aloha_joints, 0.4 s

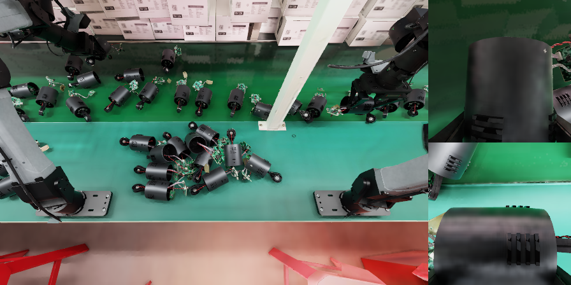R joints -10 89 73 -74 0 -9, 265 -447 139, 0 -1 -100, -1 -100 1, 66. L joints 12 126 106 -41 21 16, 543 447 113, 52 -26 -81, -22 -96 17, 54. Camera -84 -5 560, 46 0 -89, 0 -100 0
[0.202, 2.199, 1.856, -0.707, 0.370, 0.277, 0.55, -0.174, 1.555, 1.274, -1.285, 0.006, -0.163, 0.67]

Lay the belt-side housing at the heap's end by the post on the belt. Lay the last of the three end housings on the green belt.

[0.161, 2.483, 2.096, -0.617, 0.217, 0.029, 0.49, -0.211, 1.899, 1.619, -1.284, 0.017, 0.596, 0.62]
